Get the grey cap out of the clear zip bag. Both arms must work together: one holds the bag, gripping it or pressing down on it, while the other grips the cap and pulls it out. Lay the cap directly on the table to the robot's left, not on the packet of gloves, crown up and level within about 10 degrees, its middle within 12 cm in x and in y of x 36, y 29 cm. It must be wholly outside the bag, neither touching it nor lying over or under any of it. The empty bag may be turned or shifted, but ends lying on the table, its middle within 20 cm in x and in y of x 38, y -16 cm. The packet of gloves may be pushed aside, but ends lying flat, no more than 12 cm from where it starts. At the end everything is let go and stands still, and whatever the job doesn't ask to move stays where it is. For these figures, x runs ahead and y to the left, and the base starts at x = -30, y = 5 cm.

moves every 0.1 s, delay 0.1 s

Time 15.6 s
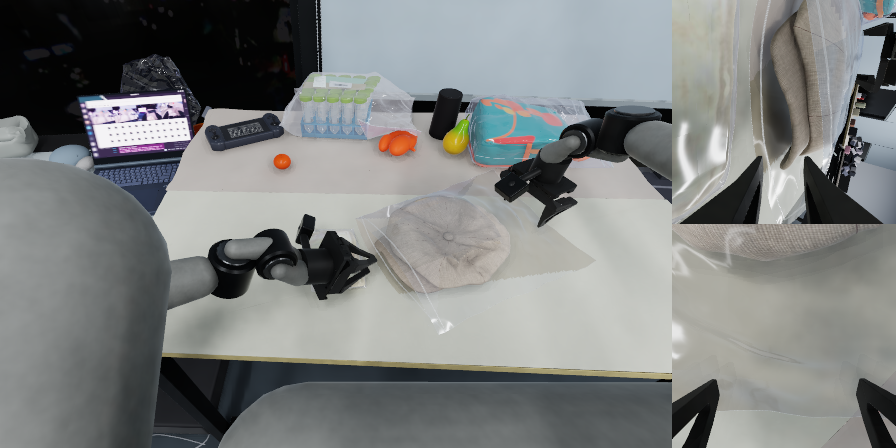C546 R594627379499600501456499590089e592548294 L510622339583542537539409517025e413562271

R501504499
R501503498
R501503498
R501503498
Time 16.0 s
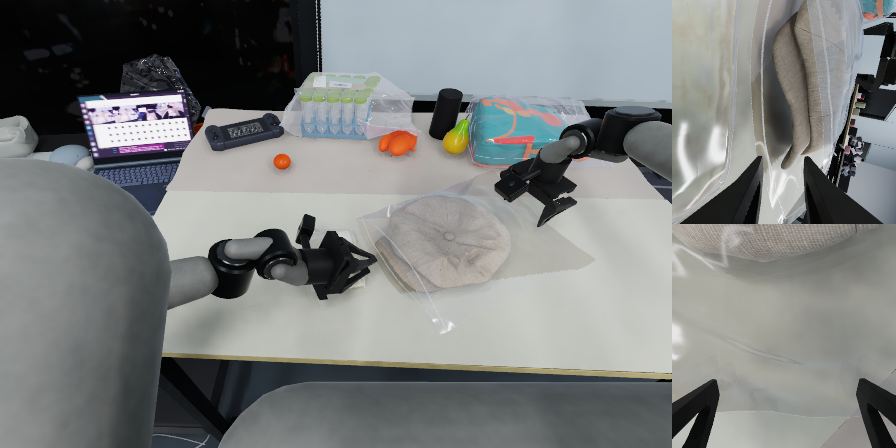C546 R594627379499600501456499590089e592548294 L510622339583542537539409517025e413562271

R501503498
R501503498
R500503498
R501503498
R501502499
R501502499
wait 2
R500503499
R500505499
R500505499
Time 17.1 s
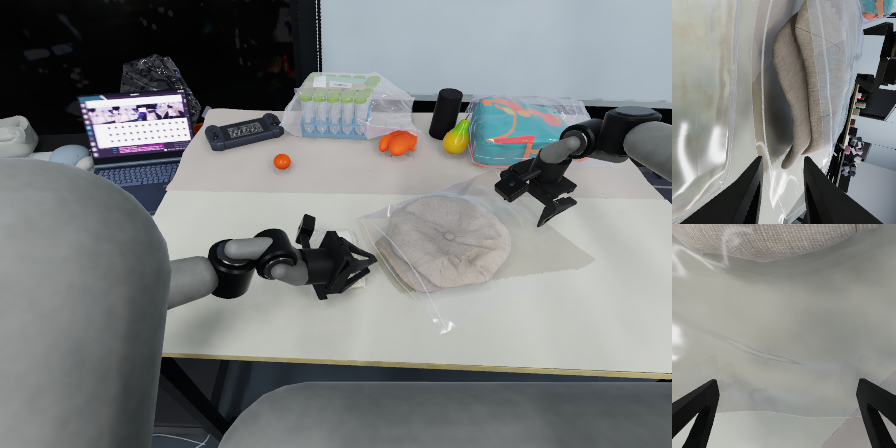C546 R595627379499600501456498590089e592548294 L510622339583542537539409517025e413562271

R500504498
R500504498
R500504498
R500504498
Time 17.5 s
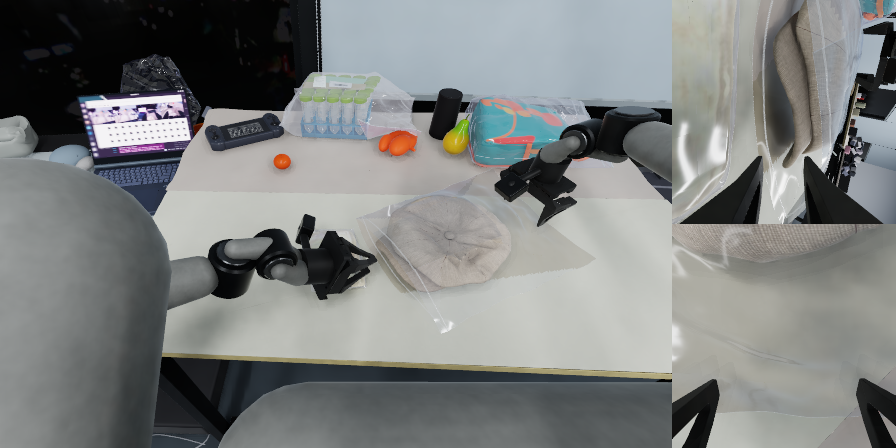C546 R595627379499600502456498590089e592548294 L510622339583542537539409517025e413562271

R500504497
R500504497
R499504497
R499504497
R499504497
R499504497
R499504497
R499504497
R499504497 L501501500
R499504497 L503502501
R499504497 L506503503
R499504497 L509503503
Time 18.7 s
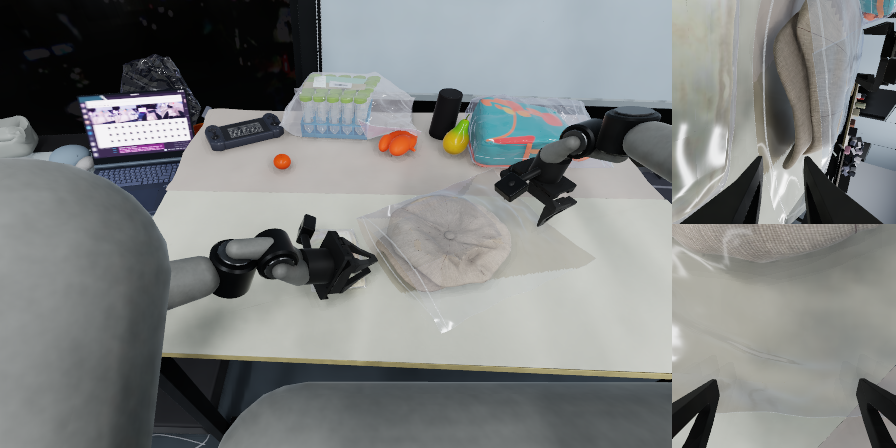C546 R595627379499600502456498590089e592548294 L511622339583542537539409517025e414563272

R499504497 L512503504
R499504497 L513504505500499500500
R499504497 L513504506
R499504497 L514503506
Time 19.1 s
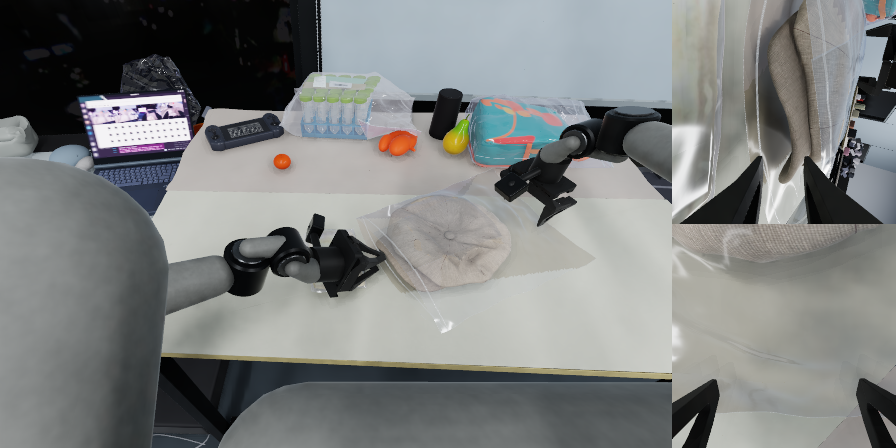C546 R595627379499600502456498590089e592548294 L515623341583542537538409518025e417566274

R499504497 L513502506
R499504497 L513500506
R499504497 L510500505
R499504497 L509499505
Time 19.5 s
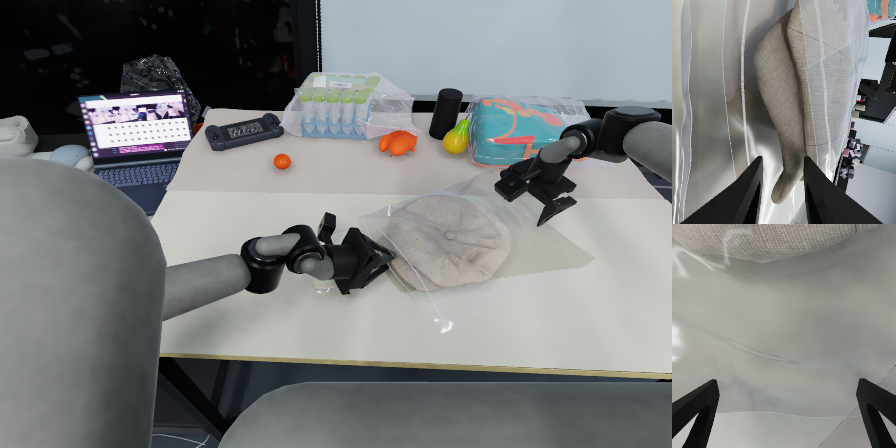C546 R595627379499600502456498590089e592548294 L520624343583542537538409519025e420569276

R499504497 L506500504
R499504497 L505500503
R499504497 L503500502501500500474
R499504497 L501500501501500500474
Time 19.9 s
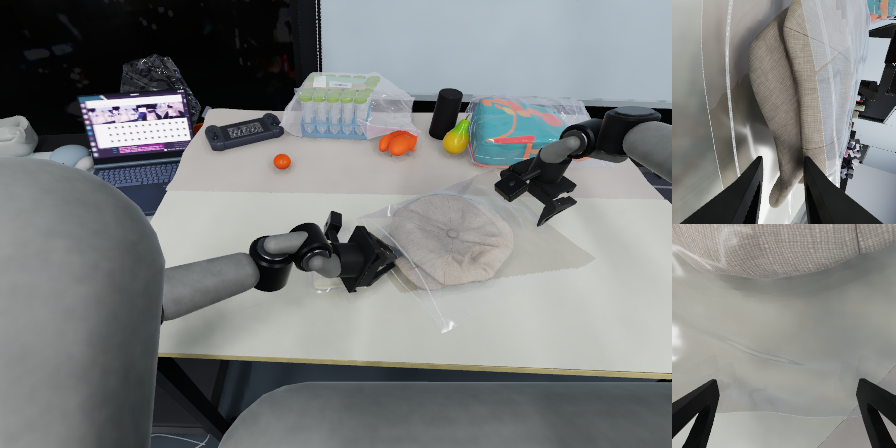C546 R595627380499600502456498590089e592548294 L523624344583542537538409519019e421571277

R499504497 L499501501501500500488
R499504497 L499501501501500501495
R499504497 L499502501
R499504497
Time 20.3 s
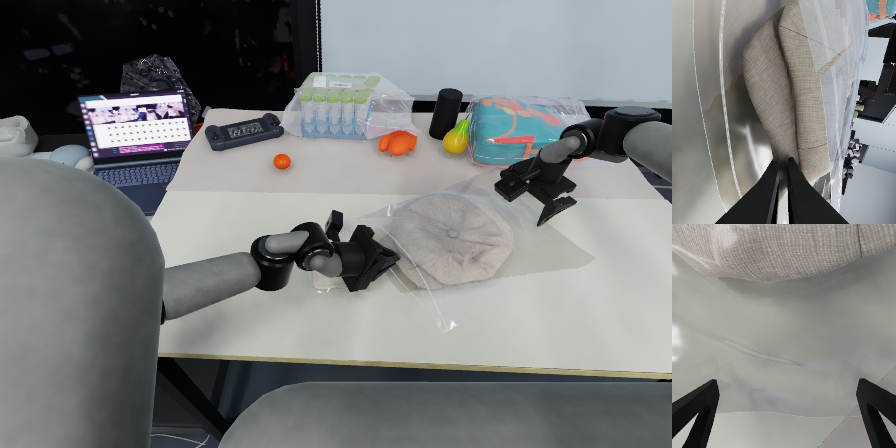C546 R595627380499600502456498590089e592548294 L523624344583542537538409518005e422571278

R499504497
R499504497
R499504497
R499504497
R499504497
R499504497
R499504497
R499504497
R499504497
R499504497
R499504497
R499504497
R500504497
R499504497
R499504497 L497498499
R499504497 L495496498500500499496
R499504497 L493492495
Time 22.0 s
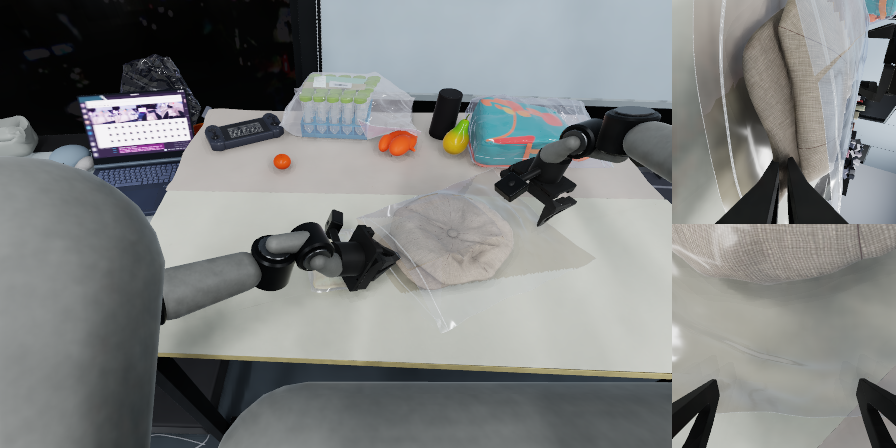C546 R595627380499600502456498590089e592548294 L523624345583542537538409518004e421570277

R499504497 L489490492500500498496
R499504497 L485488490500500497496
R499504497 L483485489501500496496
R499504497 L479483487501501496496
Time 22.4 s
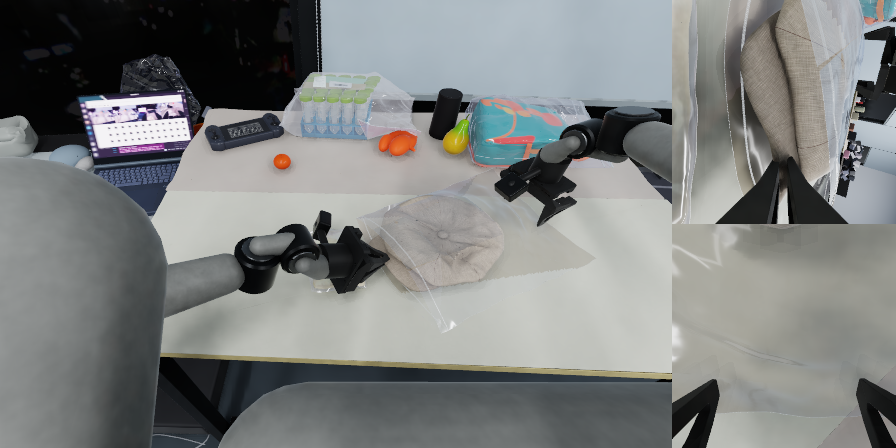C546 R595627380499600502456498590089e592548294 L517622342582542539538409518004e417566274

R499504497 L478483485501501495497
R499504497 L475485484501501495497
R499504497 L473487482501501495497
R499504497 L471488481502501495497
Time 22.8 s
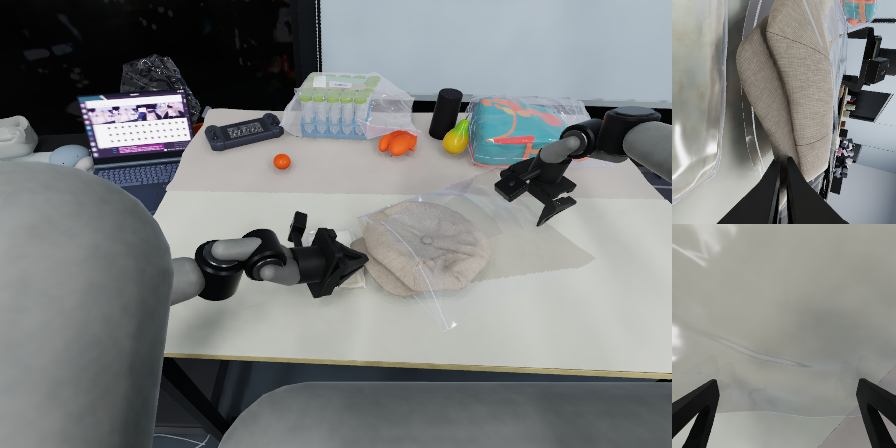C546 R595627380499600502456498590089e592548294 L506618338584537540534407516003e410558268

R499504497 L471488481502501494497
R499504497 L470489480502501494497
R499504497 L470488480502501495498
R499504497 L471488479502501494498
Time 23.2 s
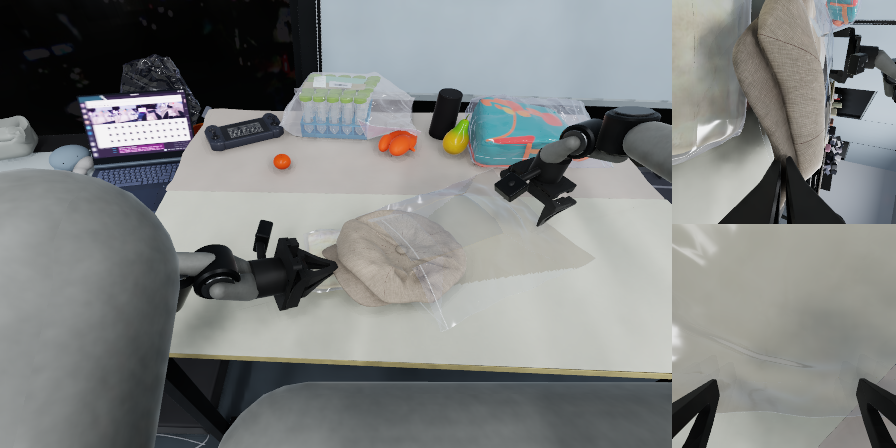C546 R595627380499600502456498590089e592548294 L493615332586531541528405513003e405547260

R499504497 L471489479502502494498
R499504497 L471489478501502493498
R499504497 L469489479501501493498
R499504497 L468489479501501493498
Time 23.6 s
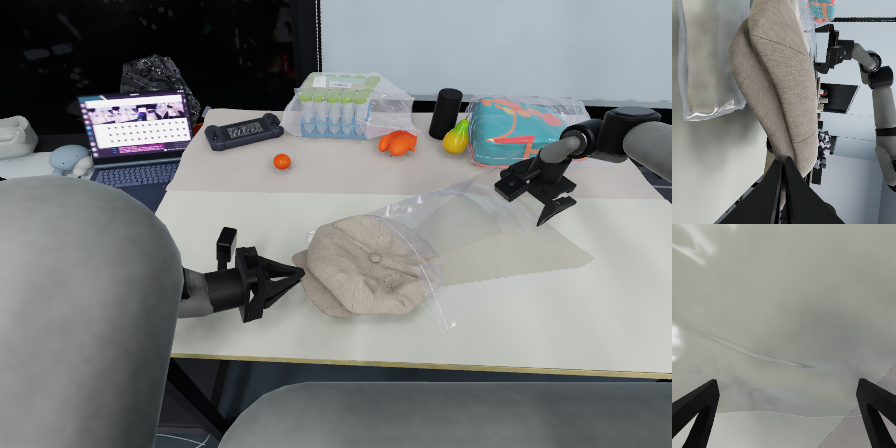C546 R595627380499600502456498590089e592548294 L480610325588522542521403508002e404536254

R499504497 L466491478501501494498
R499504497 L467491483501500494498
R499504497 L467491487501499494499
R499504497 L468494503500497496499
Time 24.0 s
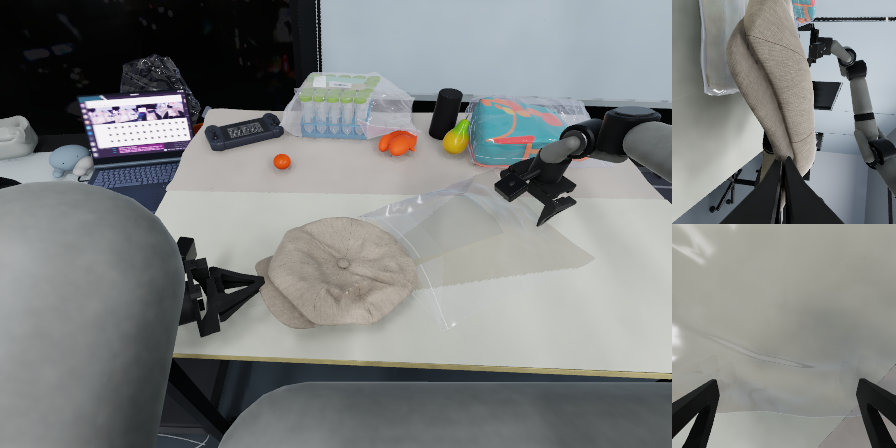C546 R595627380499600502456498590089e592548294 L466607319589515543514401505002e404528251

R499504497 L469496515500496497499
R499504497 L470496528501494497499
R499504497 L473495533500493496499
R499499497 L473498533500493496499
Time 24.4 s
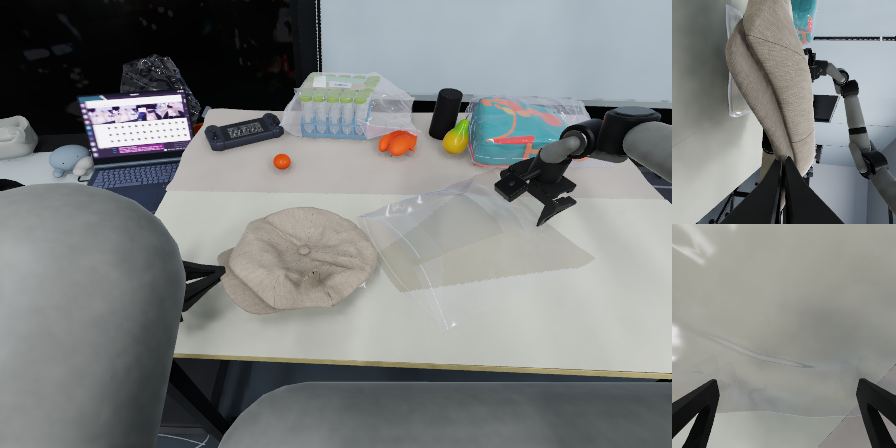C546 R595627380499600502456498590089e592548294 L450607325586515549514401506002e404528251

R499494497 L473499533500494496499
R499485497 L473499533500493496499
R501476497 L474498534500493496499
R504464499 L475499533500494497499
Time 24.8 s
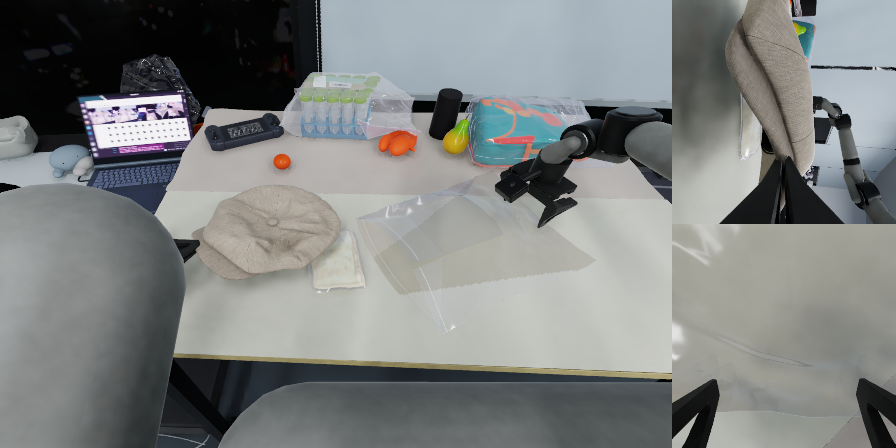C546 R594627377499600500455500590089e593547293 L436608339580513558512401506002e403535255

R505456501 L475499533500494497499
R505449505504500499500 L480499528500495496499
R504449506504500499500 L483500525500495496499
R503459504503500500500 L489500518499497497499e506513515
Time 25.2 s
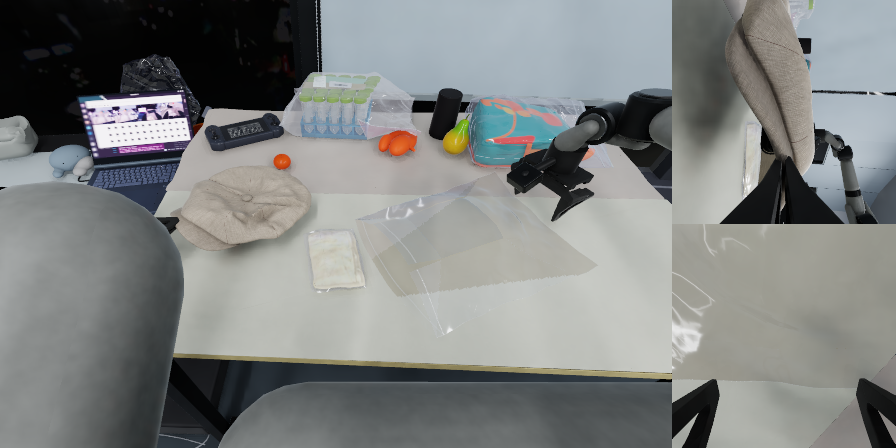C546 R596617375500600498456502590089e597542290 L423607352574512566510401506002e404544260

R502466503 L494500514499499498499e506509513
R500476504 L501495509
R499481506 L505491507502501497499
R497485506 L506494501
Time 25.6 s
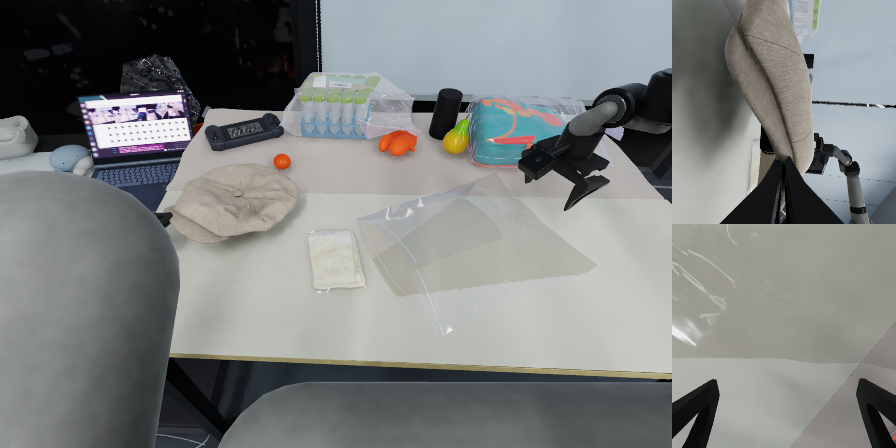C546 R598611374500600498456502590089e599538288 L419609356572513568510401508002e405548264

R497485506 L505496500
R497485506 L505496500
R497485506 L505496500
R497487505 L505496501
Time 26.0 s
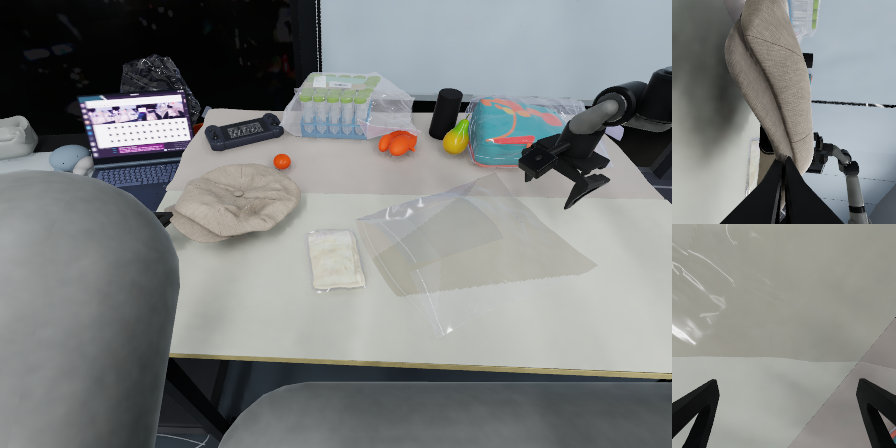C546 R598610374500600499456501590089e599538288 L420609356573513568509401509002e405548264

R499493503 L503497501
R500497501 L502498501
L501498501
hold
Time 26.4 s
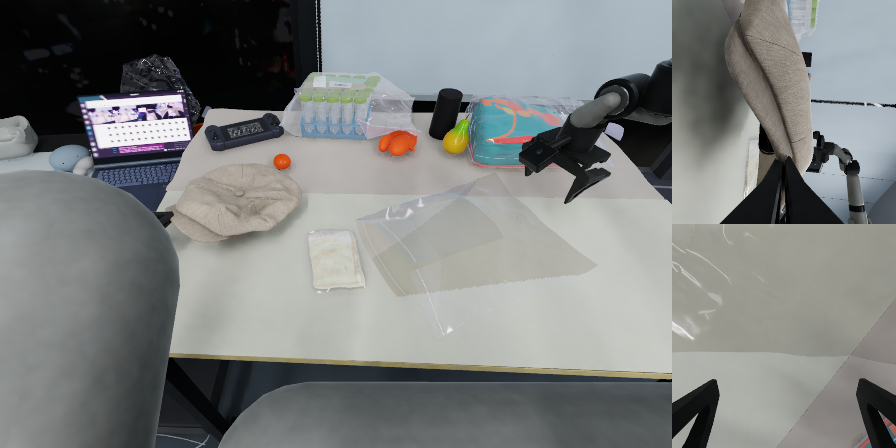C546 R597608375500600500455500590089e599537288 L420609356573512567508401509002e405548264

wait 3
L500505500499500501499
L500510500498500502499
L501518499497500504499
L499524499495499506499
L498527499494499507499
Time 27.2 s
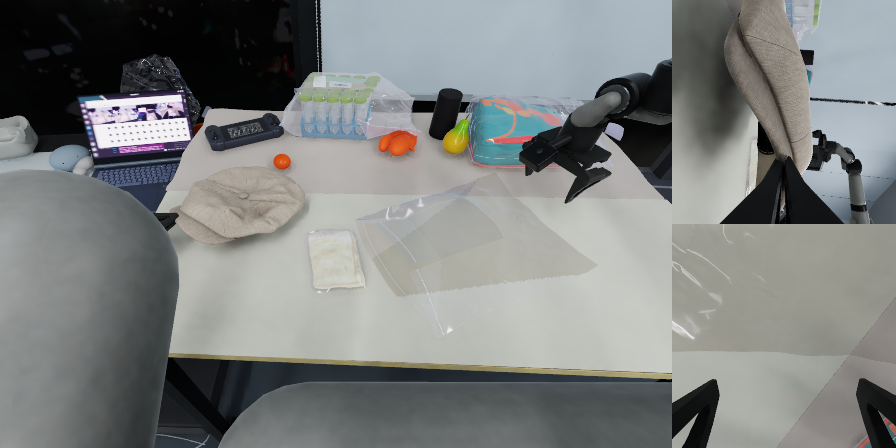C546 R597607375500600500455500590089e599537288 L421611357573514567510401510002e406549265

L498527499494499507499
L497526498493500508499
L497523497494500508499
L497519497495500507499
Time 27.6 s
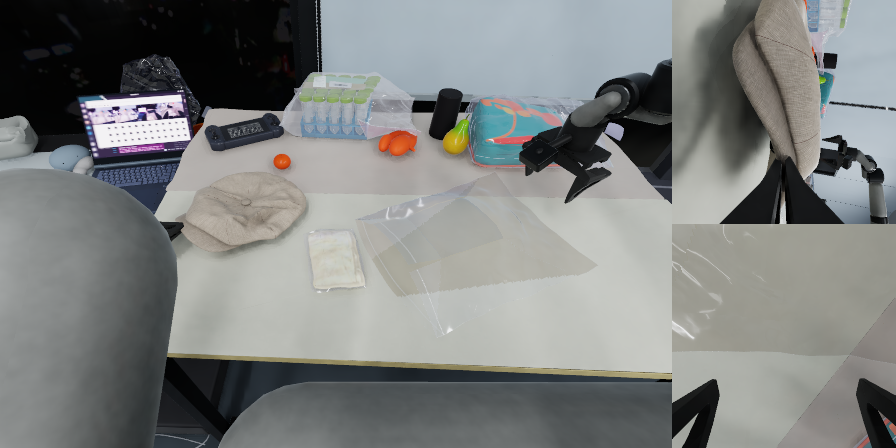C546 R597607375500600500456500590089e599537288 L421618358572523566516403516002e407551266

L498517496495500506499
L498514495496500504523
L497511495497500503522
L497509497498500502516
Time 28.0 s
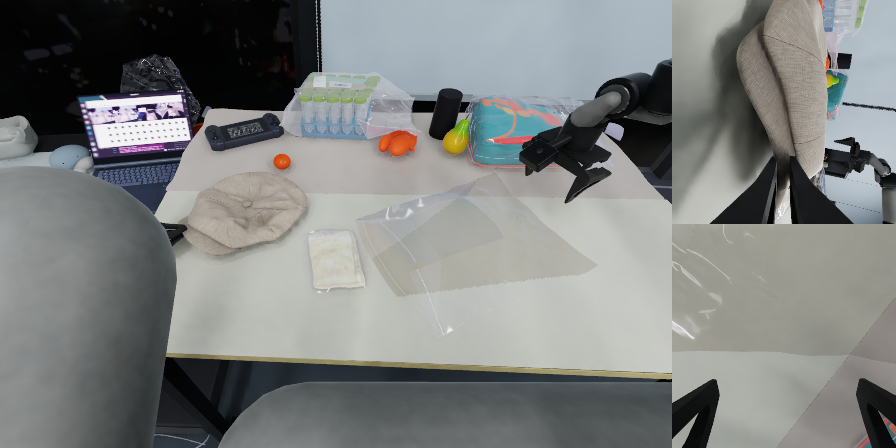C546 R597607375500600500456500590089e599537288 L421621358571528565521404519014e407552267

L498508497
L498507497
L498505497
L498504498
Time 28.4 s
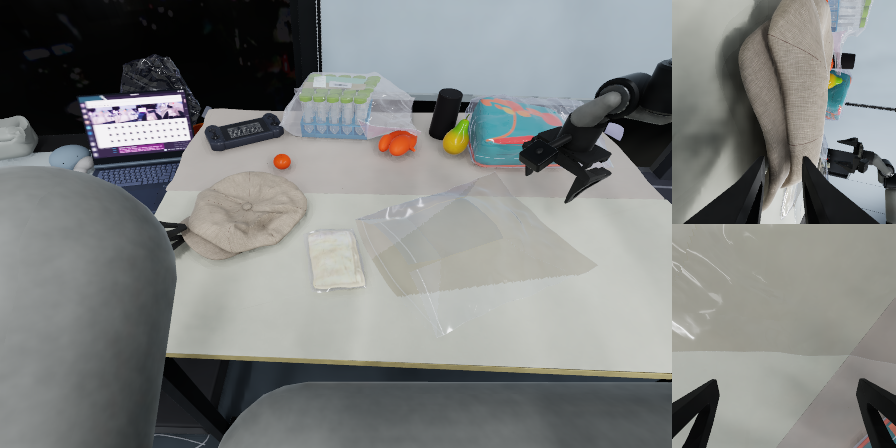C546 R597607375500600500455500590089e599537288 L421622357571529565522404519023e407552267

L499503499
L499503499
L499502499
hold
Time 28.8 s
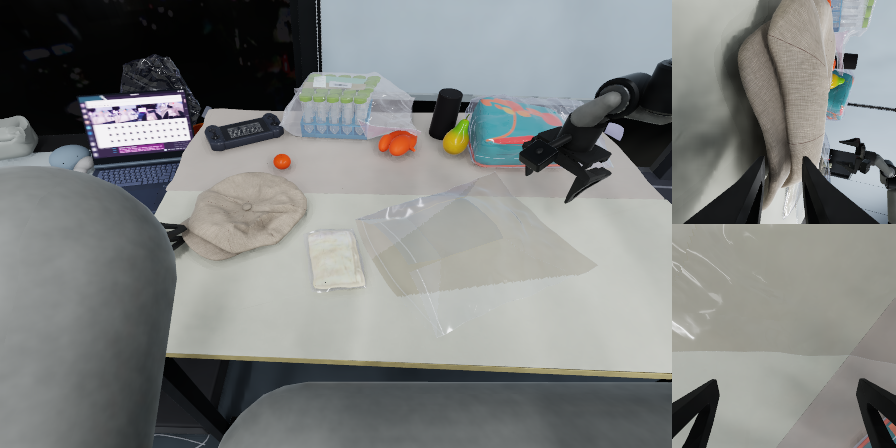C546 R597607375500600500455500590089e599537288 L421622357570530565522405520023e407552267

hold
L497500496
L494500493
L489499489
L485496486
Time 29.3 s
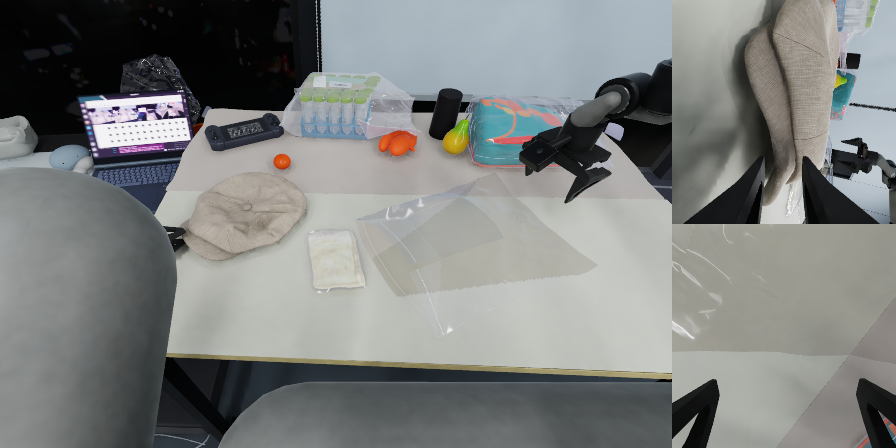C546 R597607375500600500455500590089e599537288 L420623356570531564523405521023e407552266

L483488485
L482481484
L483474486
L488469488
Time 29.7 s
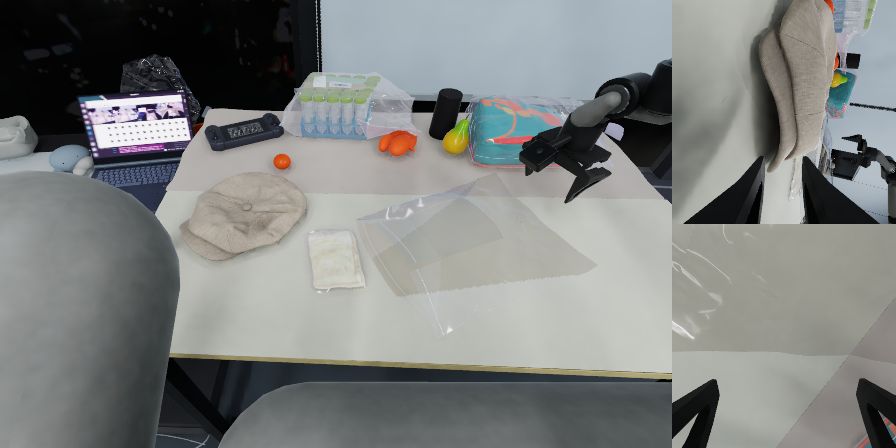C546 R597607375500600500455500590089e599537288 L412620349569532564524405522023e405547263

L492471492
L493474495
L498484498
L502492500
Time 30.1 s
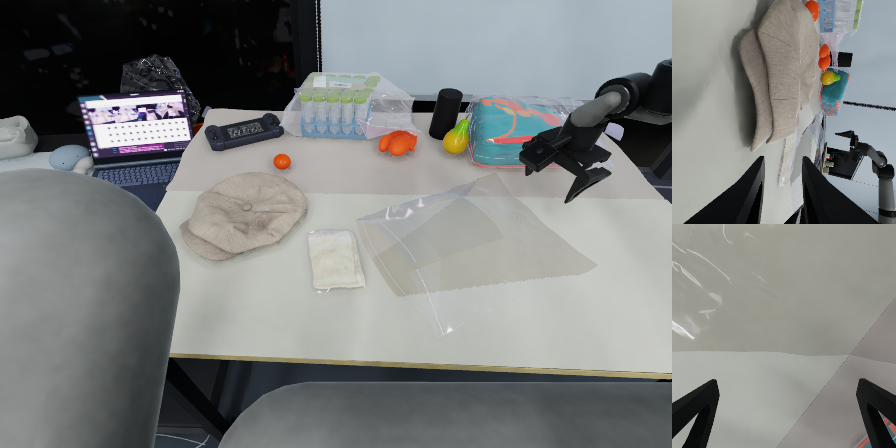C546 R597607375500600500455500590089e599537288 L408612346569533565524405522023e404540260

L504496501
L504496501
L504496501
L504496501
L503496501
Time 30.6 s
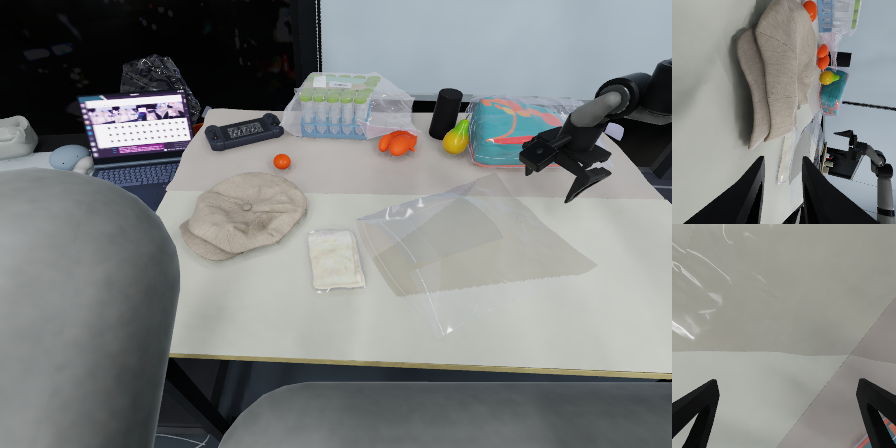C546 R597607375500600500455500590089e599537288 L408611345569532564524405522023e404539260

L502497501
L501498501
hold
hold
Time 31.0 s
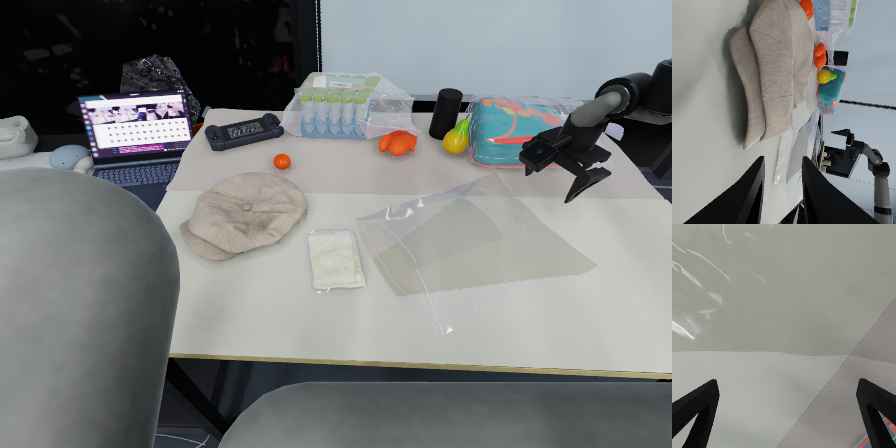C546 R597607375500600500455500590089e599537288 L408610346570531564523405521023e404539260

hold
hold
hold
hold
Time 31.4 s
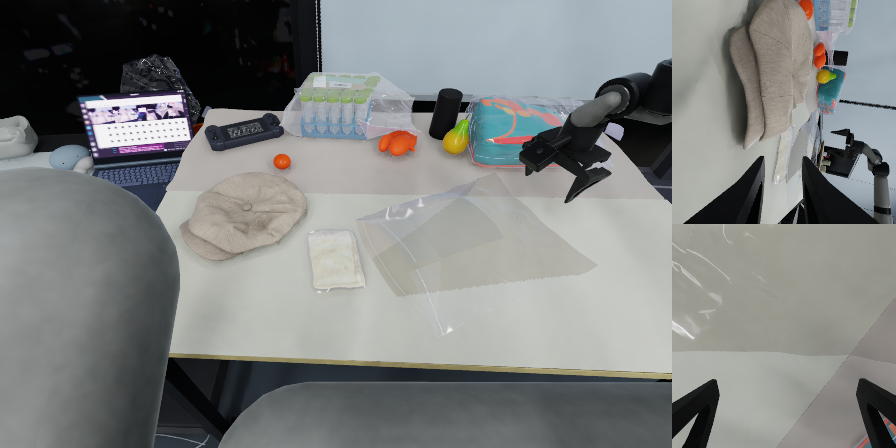C546 R597607375500600500455500590089e599537288 L408610346570531564523405521023e404539260

hold
hold
hold
hold
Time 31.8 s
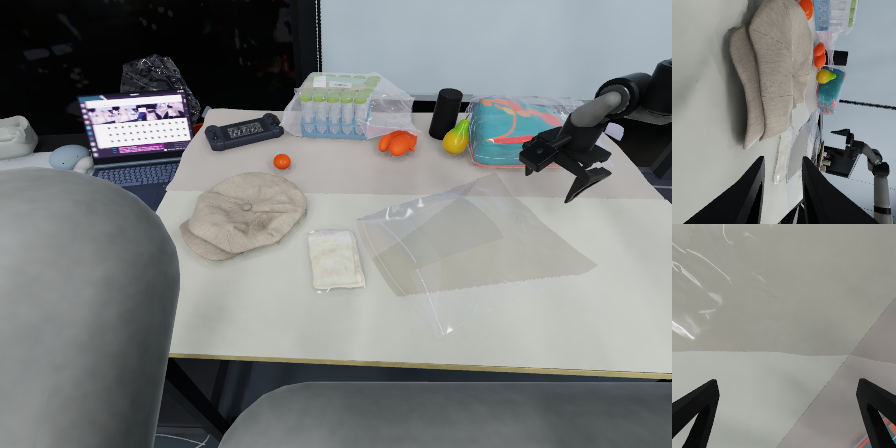C546 R597607375500600500455500590089e599537288 L408610346570531564523405521023e404539260

hold
hold
hold
hold
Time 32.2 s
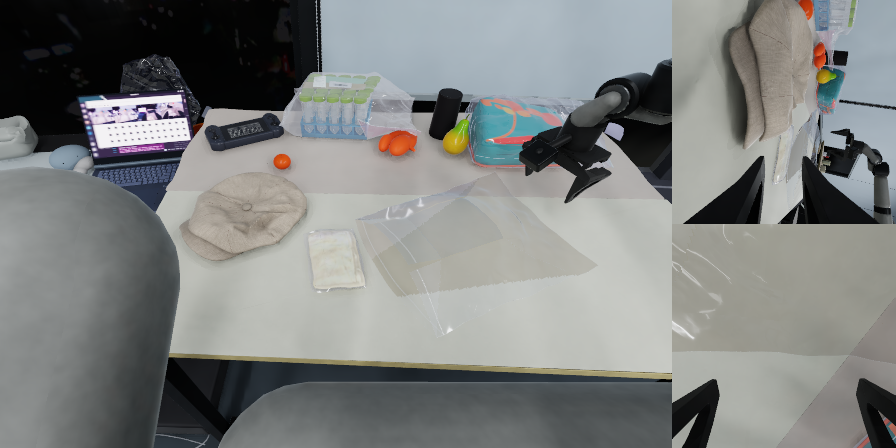C546 R597607375500600500455500590089e599537288 L408610346570531564523405521023e404539260

done
